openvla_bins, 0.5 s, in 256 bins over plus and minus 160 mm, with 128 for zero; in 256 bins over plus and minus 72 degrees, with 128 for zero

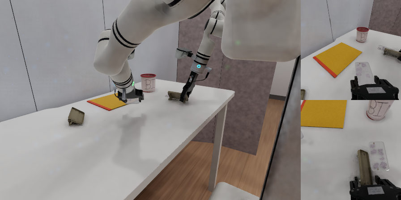R 164 -13 849, -26 84 47, 56 -27 79, 53. L -70 -3 688, 4 33 94, 100 -3 -3, 54. Camera 287, 0 -95 -32

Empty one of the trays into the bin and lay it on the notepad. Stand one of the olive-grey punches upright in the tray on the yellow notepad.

126 134 131 128 128 128 223 128 128 128 128 128 128 56
